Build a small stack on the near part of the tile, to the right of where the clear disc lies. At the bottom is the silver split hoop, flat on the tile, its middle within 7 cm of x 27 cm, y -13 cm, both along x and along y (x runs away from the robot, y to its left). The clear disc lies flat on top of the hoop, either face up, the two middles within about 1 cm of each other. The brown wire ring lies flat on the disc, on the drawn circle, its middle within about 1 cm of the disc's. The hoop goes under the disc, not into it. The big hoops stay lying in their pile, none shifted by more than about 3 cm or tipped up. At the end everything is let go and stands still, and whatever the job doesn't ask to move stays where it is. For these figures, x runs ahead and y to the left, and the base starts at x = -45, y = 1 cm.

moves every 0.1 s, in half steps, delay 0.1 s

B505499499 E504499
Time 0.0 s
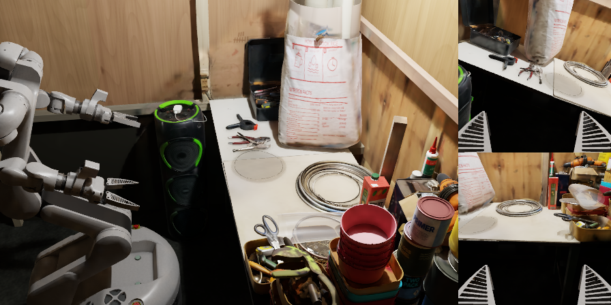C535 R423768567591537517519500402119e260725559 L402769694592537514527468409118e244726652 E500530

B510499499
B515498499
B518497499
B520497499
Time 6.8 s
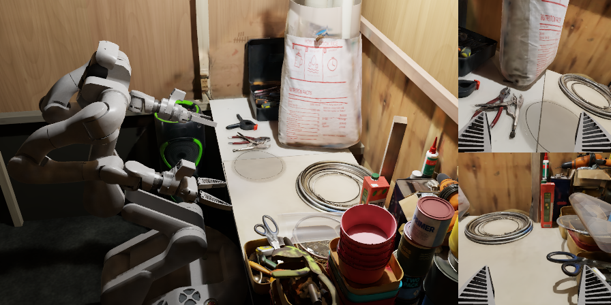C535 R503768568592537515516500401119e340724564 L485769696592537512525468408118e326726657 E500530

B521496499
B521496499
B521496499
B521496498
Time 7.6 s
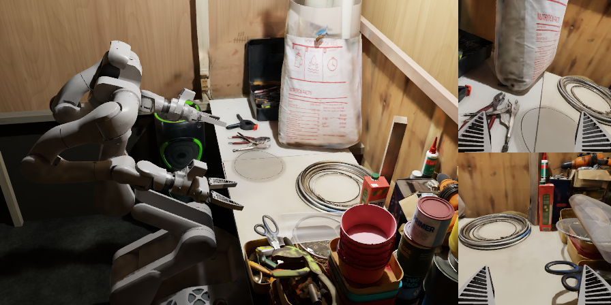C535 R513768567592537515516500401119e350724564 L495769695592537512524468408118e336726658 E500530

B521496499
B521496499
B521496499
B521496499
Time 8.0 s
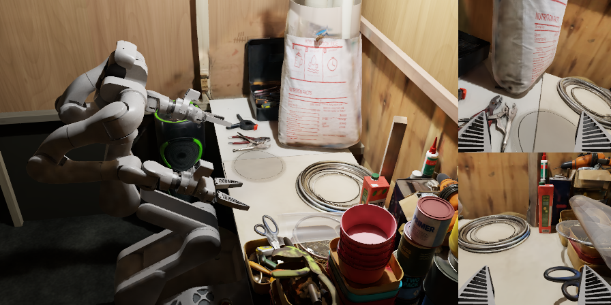C535 R518768567592537515516500401119e355724565 L500769695592537512524468408118e342726658 E500530

B521496499
B521496499
B521496499
B521496499
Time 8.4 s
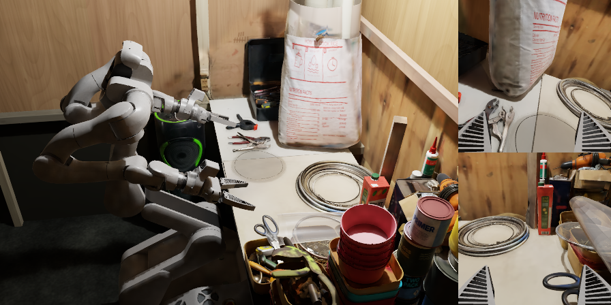C535 R523768567592537514516500401119e360724565 L505769695592537512524468408118e347726658 E500530

B521496498
B516497499
B511498499
B507498499
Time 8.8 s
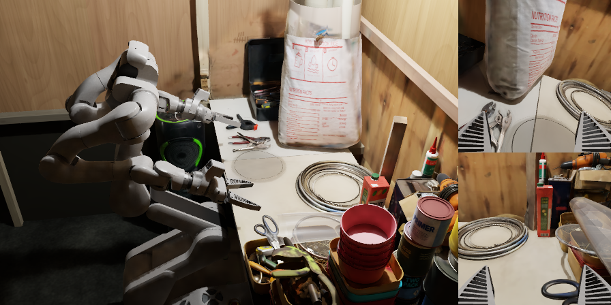C535 R527768567592537514515500401119e364724565 L510769695592537511524468408118e351726658 E500530

hold
hold
hold
hold
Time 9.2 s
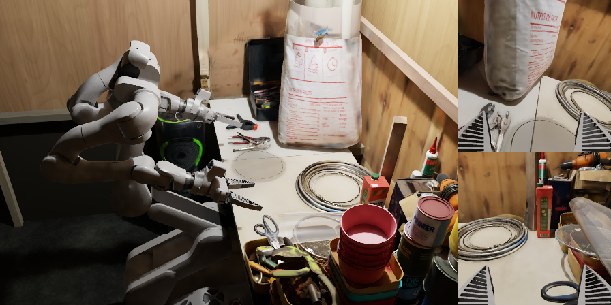C535 R528768567592537514515500401119e367728564 L511769695592537511524468408118e352728660 E500530

hold
R525506511500496502500 L515504494502504502494
R547512525500492502500 L530508486504508503494
R562510533500488502500 L542506486506510503489e523554568
R568510534500488502500 L545508484506510503492e528556578
R564506531500488500500 L541508479506512503500
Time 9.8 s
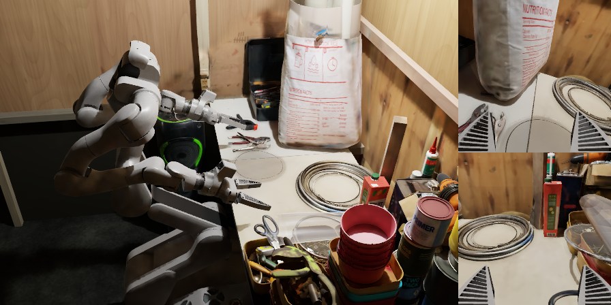C535 R538772573589540520522500402119e377741561 L518771692592539507519471406103e357736667 E500530

R565506529500488500490 L541508481506510503492
R566510531500488502490 L543508484506510503492
R568510532500490502500 L543508484506510501500e546544549
R569508530500490502487 L542508486506510501493e546542549
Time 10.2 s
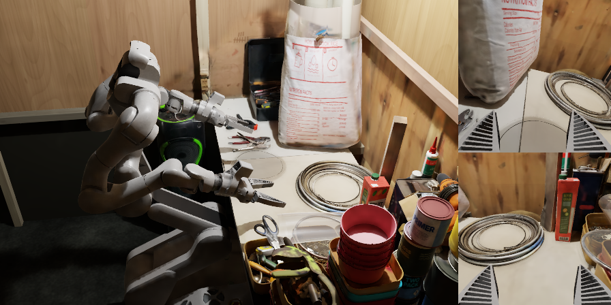C535 R550775578587541527529500404108e395756557 L526773688592540502513475404095e365745676 E500530

R568510536500488502487 L543510484506512503492
R566510535498488502495 L543508484506510503500
R566510535497488504487 L545506484508510503492
R566510533499488504487 L545508484508510503492
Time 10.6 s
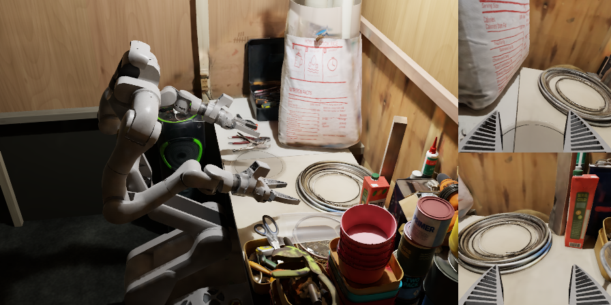C535 R563779585583544533537501407086e414764555 L534775684590542496506479402083e375753684 E500530

R564508531499490504495 L542506486506510501500
R564512531497490504487 L542508486506510501493
R566514531497490504487 L543508482506512503492
R565512529497490504495 L543508484506510503500
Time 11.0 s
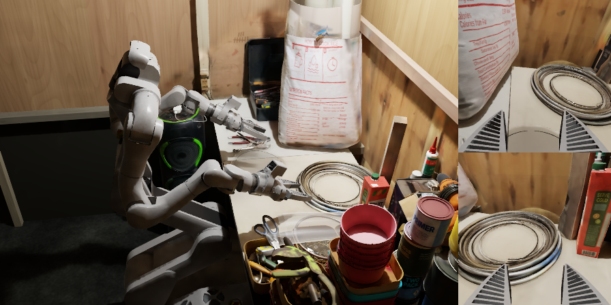C535 R575782591579547539544501410066e432767553 L542777681589544491499483402071e386758690 E500530

R565512529497492506487 L543506482506510501492
R567514529497492508487 L543508484506510501492e553508540
R567514527497492508495 L540508485506510501500
R567514525495492505487 L542508486508512503493
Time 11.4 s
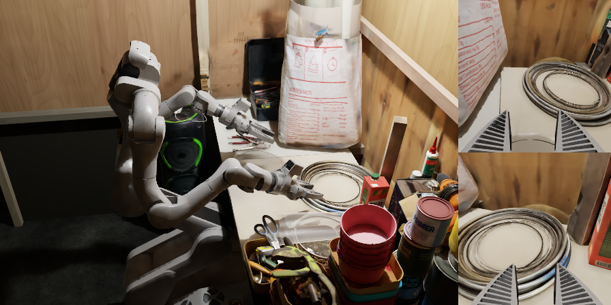C535 R588787597574552542549502413052e449766553 L550779677588545486492486401062e397761697 E500530

R567514527495494507487 L543508484508512503492
R565512523495494507495 L543506484506510501500
R568512521493496507487e585472501 L541508483506510501492
R570514520493496507487 L542508486506512501492
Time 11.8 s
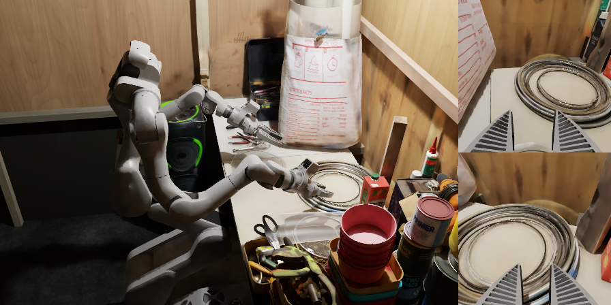C535 R600792604568558544553502415030e465762554 L558781673586547481484490402050e408761703 E500530

R568512517493496507495 L542508488506510501500
R570510522493496507489 L542506488508510501492
R572510522493496507488 L544504486508510501492e554486534
R572508522495496507495 L544506488506510501500
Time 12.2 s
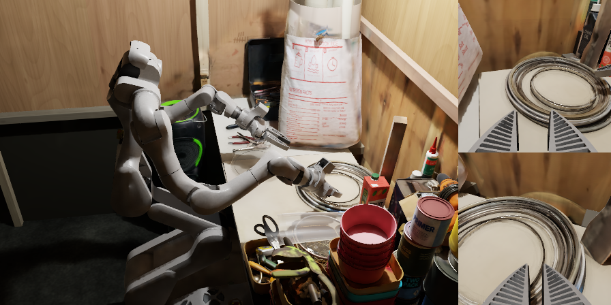C535 R612798608562565543556501417011e481754557 L566784669584549476476493403037e418760708 E500530

R568506521495496507500 L540504491506508501493
R560502518495498505500 L532502490504508499493
R550496515495498503500 L525502493504506499500
R538498515 L523502497504504501500
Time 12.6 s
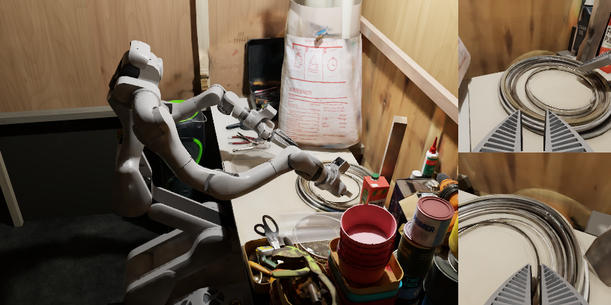C535 R622802612557570542557502418011e493745563 L573785667582550473471496404030e426758712 E500530

R533496513498498502500 L519500496502504500500
R523500511 L514500498
R516492504 L513500496502504500492
R506494503 L515500496504504501492e518488517
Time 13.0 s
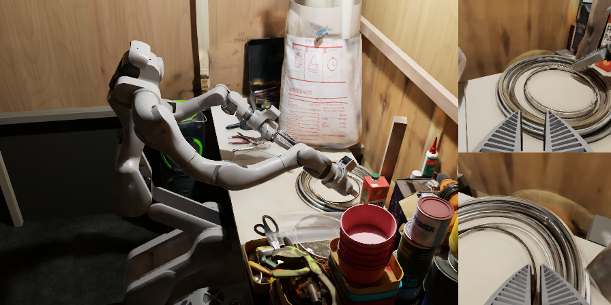C535 R627802613556571542558502418011e498741566 L575786666581551471469497405026e429757713 E500530

R504496503 L514500498
R504496501 L514500500502502498500
R504496501 L512500498
R502496500 L510500497502504500500
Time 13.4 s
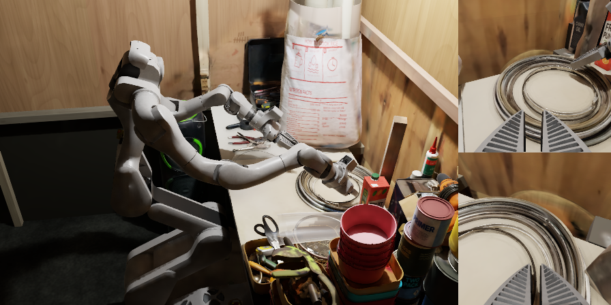C535 R627802613556571542558502419011e498740566 L578786665581551471467498406022e432755715 E500530

L510500497
L506498501
hold
hold
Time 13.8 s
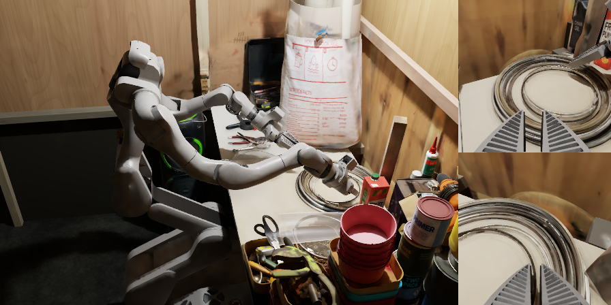C535 R627802614557571542558501419011e498740567 L579786665580552470466499406022e434755716 E500530

hold
R500512500
R500522500
R500518502
R498520502
R498520500
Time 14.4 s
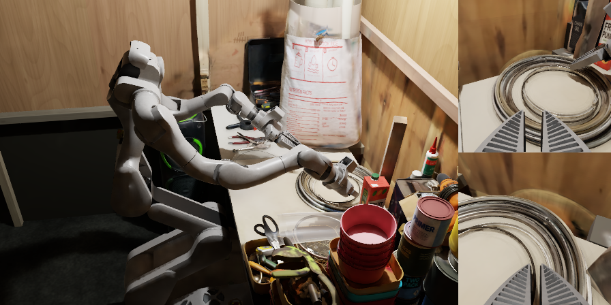C535 R627804614557571542558501419011e498740567 L579786665580552470466499406022e434755716 E500530

R498520500
R498518500
R498512500
R498512500
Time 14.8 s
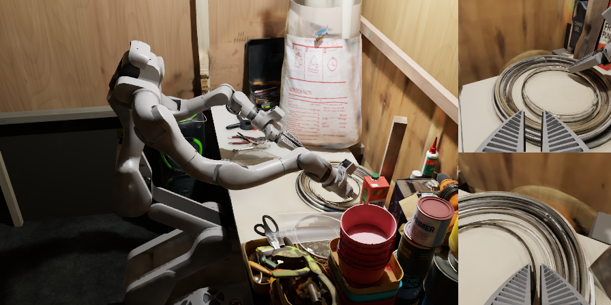C535 R627807614557571542558501419011e497741567 L579786665580552470466499406022e434755716 E500530

R500514500
R498518500
R498512500
R498508500
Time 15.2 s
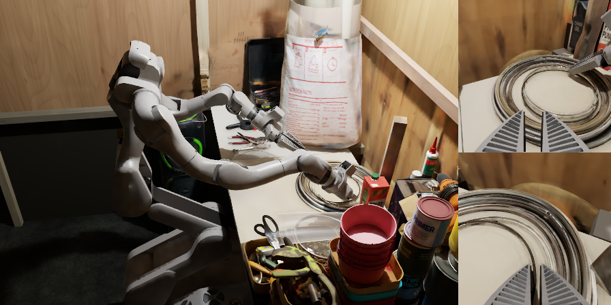C535 R627808614557571542558501419011e497741568 L579786665580552470466499406022e434755716 E500530

R500504500
R500504500498500500489
R500504500498500500489
hold
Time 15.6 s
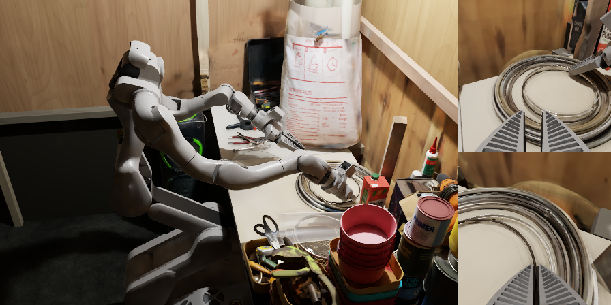C535 R627809614557571541558501419004e497741568 L579786665580552470466499406022e434755716 E500530

hold
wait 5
R500480500
R500458500
R500438498505500495497
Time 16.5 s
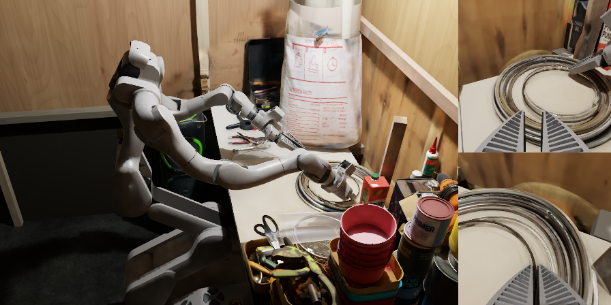C535 R627806614557572541558500419004e497741567 L579786665580552470466499406022e434755716 E500530

R500428498510500489497
R494446499509500493497
R477452493507496495497
R466446485507490493497
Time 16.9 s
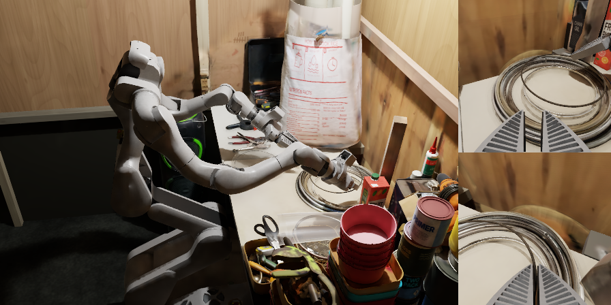C535 R627791614561565545560500420004e494744562 L579786665580552470466499406022e434755716 E500530

R460452480507490493497
R449466475505488497497
R437476473502484500497
R438480467500484502497
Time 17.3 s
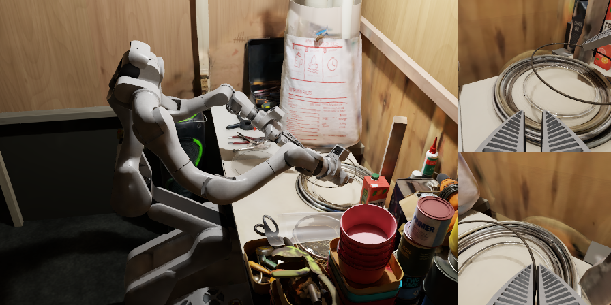C535 R617782611559561554567500426004e489747551 L579786665580552470466499406022e435755715 E500530

R438480467500484502497 L517506496500498500500e516496502
R436478467500482502497 L531510494500494502500e531498492
R438478467500482502497 L539508497500492500500
R440474466500482500497 L549510493500490502500
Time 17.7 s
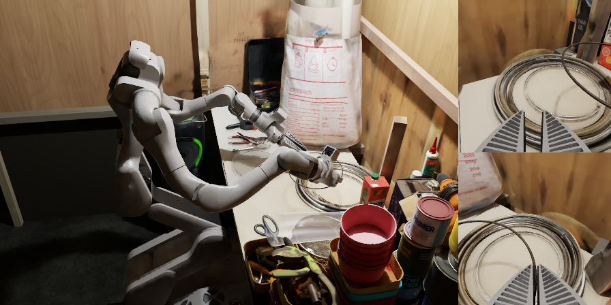C535 R604777605551562560576501435004e485746539 L583788664580553473468499405022e439755714 E500530

R438474465500478500497 L560514492502488502500
R440478464498478502497 L562512490500488502500
R445476460498478500497 L564514491500488502500
R443472460500476500497 L568514489500488502500
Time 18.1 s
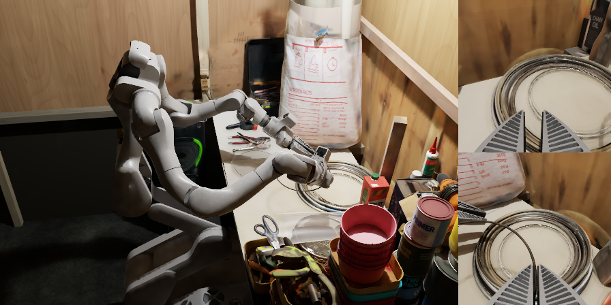C535 R592772598540562567585501448004e481743527 L594793662581555480476500403022e449755707 E500530

R447476462500476500497 L564510489500488502500
R449476461498478500497 L566512489500488502500
R449476463500478500497 L564514487500490502500
R454478467500480500497e486458452 L558512488498490502500
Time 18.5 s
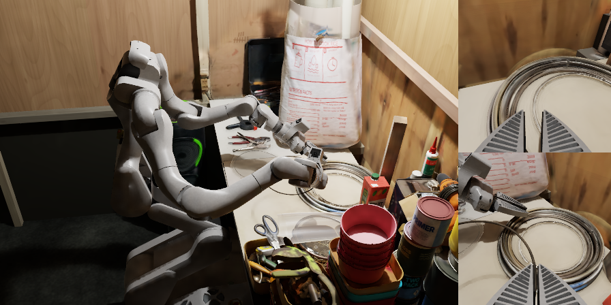C535 R581767591528562573593501463004e479737518 L607797660581557486484500401022e460754699 E500530

R472486480500488500497e492460458 L537504493498494500500
R489490478498494500497 L529506494
R488488486500494500497 L529512498500498500500
R485488494500492500497 L527512496
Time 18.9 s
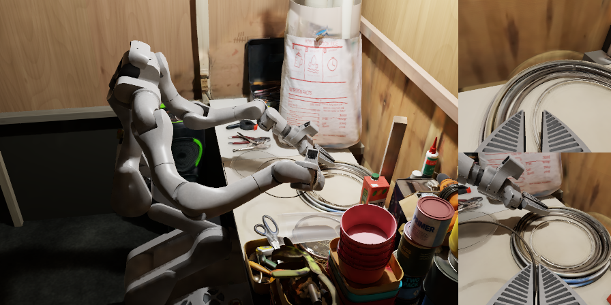C535 R577766588523563575595501470004e477732512 L614799659581557488486499401022e466751696 E500530

R487490494500494500497e495472477 L523508495
R491492495e494468473 L519508496
R498488488498498498497 L516506498
R495492495 L514504498500498500500
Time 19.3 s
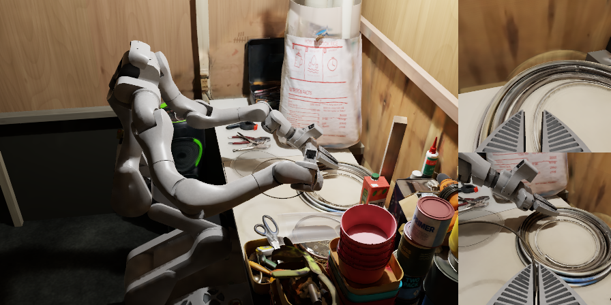C535 R575765587521563575596501473004e476728509 L617801658581557489487499401022e469749694 E500530

R492492499502496500497 L512504498
R492492499 L512504498
R492494499502496500497e496480485 L512504500
R492494499e496478485 L510504497
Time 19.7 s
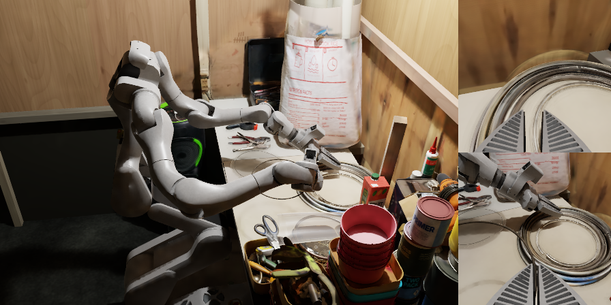C535 R573765587518562576597502475004e476727508 L619802658581558489488499401022e471748694 E500530

R503488492 L505502497
R502490500
R502492502
R500494502
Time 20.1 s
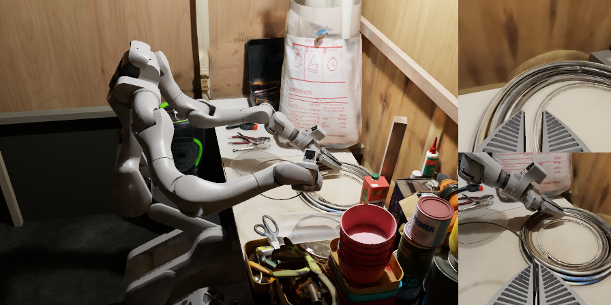C535 R573764586519563576597501475004e475725507 L620802658581558489488499401022e472748693 E500530

R498496502
hold
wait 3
L498514500
L496524499
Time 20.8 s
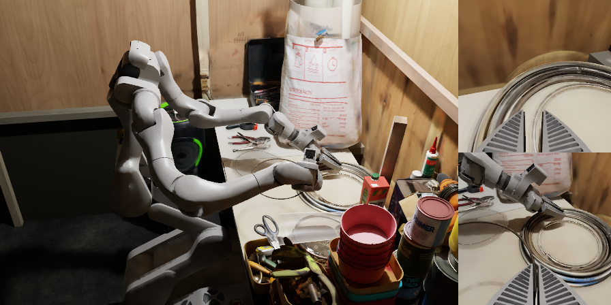C535 R573764586519562576597501475004e475725507 L620802658581557490488499401022e472748693 E500530

L496522497
L498518500
L498516500
L498518500
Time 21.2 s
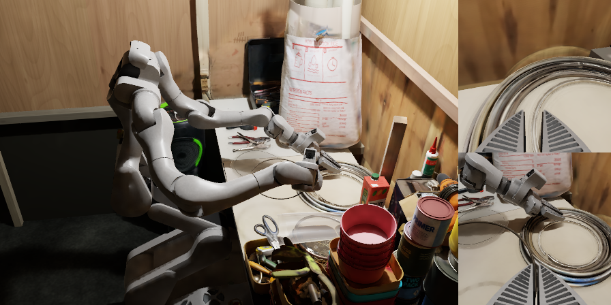C535 R573764586519562576597501475004e475725507 L619806658581557489488499401022e471748693 E500530

L500516500
L500510500
L500508498
L500510498
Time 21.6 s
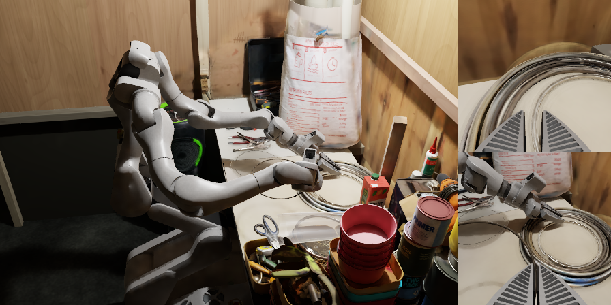C535 R573764586519562576597501475004e475725507 L619808658581557490488499401022e471748693 E500530

L498514498
L498510500
L498506500
L500502500
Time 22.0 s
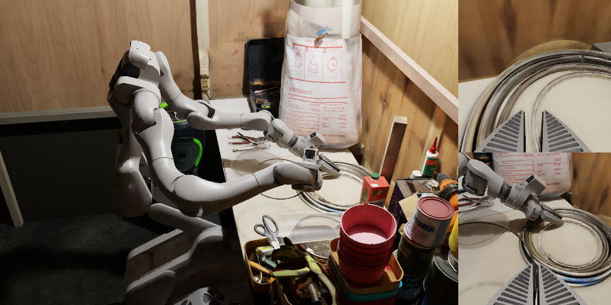C535 R573763586519562576597501475004e475725507 L619810657581557489488499401022e471749692 E500530

L500502500500498500478
L500502500500498500478
L500502502500500500494
L500502502500500500494
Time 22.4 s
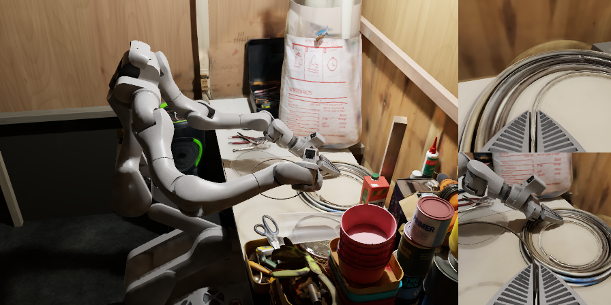C535 R573763586519562576597501475004e475725507 L619810657581557490488499401007e471749692 E500530

L500502502500500500494
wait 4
L500480500
L500460500
L486432496498500498494
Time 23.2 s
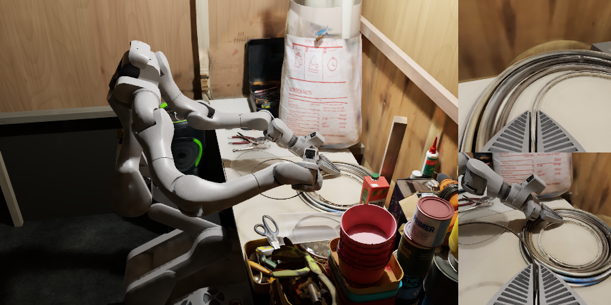C535 R573763586519562576597501475004e475725507 L619807657581558490488499401006e470749693 E500530

L471418490499502496494
L450450483499506496494
L436482481500508498494
L430500480500506500494
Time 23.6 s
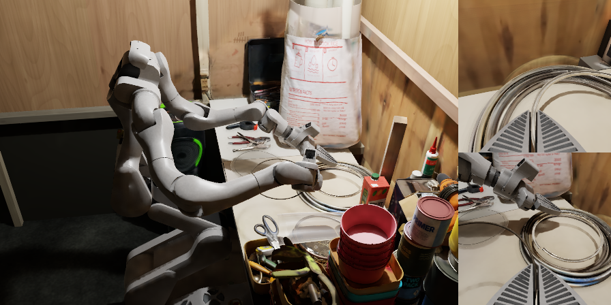C535 R573763586519562576597501475004e475725507 L610796654582555487484499401006e463753695 E500530

L430500478500506500494
L428502480500508500494
L428502480498508500494
L426502478498508500494
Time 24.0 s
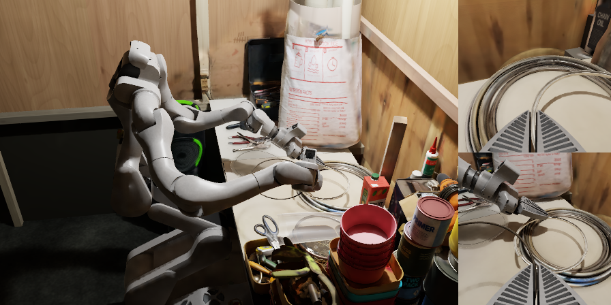C535 R573763586519562576597501475004e475725507 L596796650582555482479499402006e452758697 E500530

L426500478500508500494
L428500478500508500494
L429500476498508500494
L427502476498508500494
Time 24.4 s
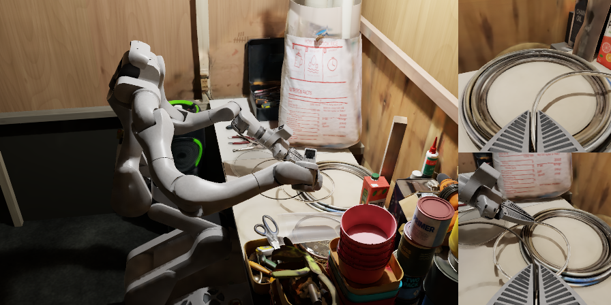C535 R573763586519562576597501475004e475725507 L582796646581554478474499403006e441761700 E500530

L428502478500506500494
L428502478500506500494
L428500478500508500494
L427500476500508500494
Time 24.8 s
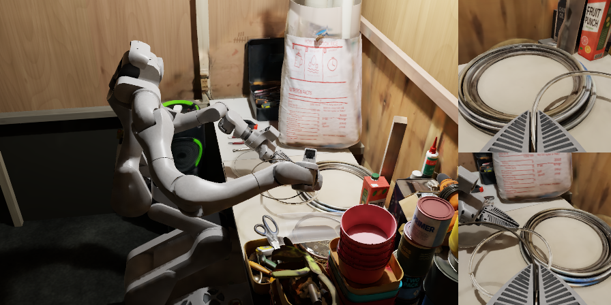C535 R573763586519562576597501475004e475725507 L568796642580554474470499405006e429762702 E500530

L427502474498508500494
L427502474498508500494
L429500476498508498494
L446520481500506500494
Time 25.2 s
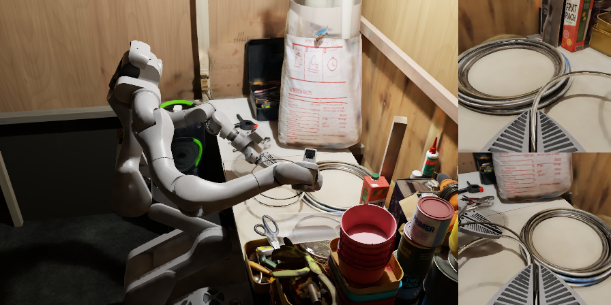C535 R573763586519562576597501475004e475725507 L554796638579553470465499406006e419761705 E500530

L465536487501504504494
L479536493
L487526494502502502494
L493522495
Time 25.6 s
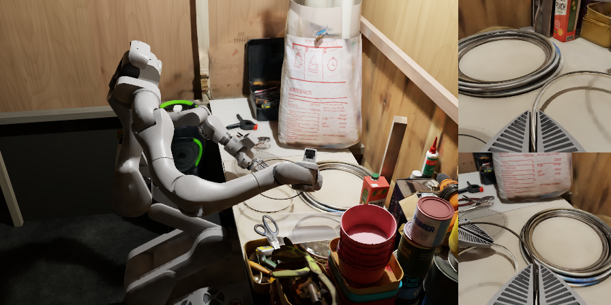C535 R573763586519562576597501475004e475725507 L548803636577556469463499407006e414760707 E500530

L498518498502502502494
L500516498
L502512498
L502508498
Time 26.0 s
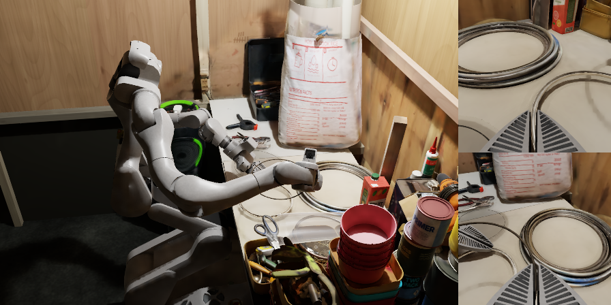C535 R573763586519562576597501475004e475725507 L548807636576557469463499407006e414760707 E500530

L502506498500500502494
L502508498
L503508496
L501504494
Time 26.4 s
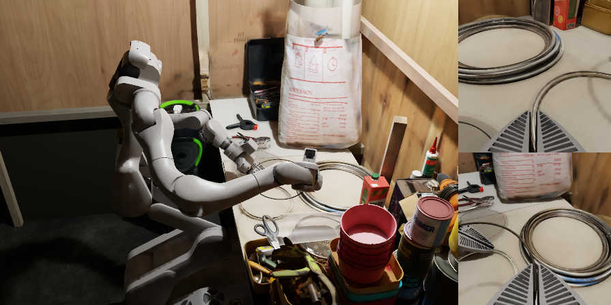C535 R573763586519562576597501475004e475725507 L548810636576558469463499407006e414760707 E500530

L501500496
hold
L501498496500500498516
L500498498500500498516
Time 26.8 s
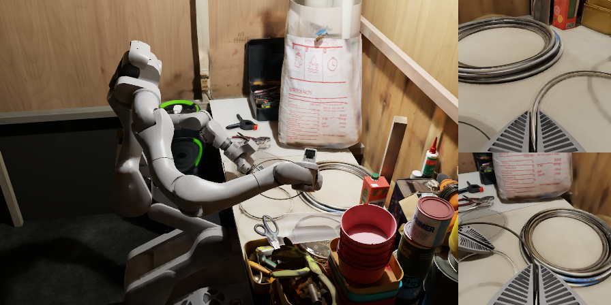C535 R573763586519562576597501475004e475725507 L548810635576558469463499407008e414760707 E500530

L502498500500500500514
hold
hold
hold
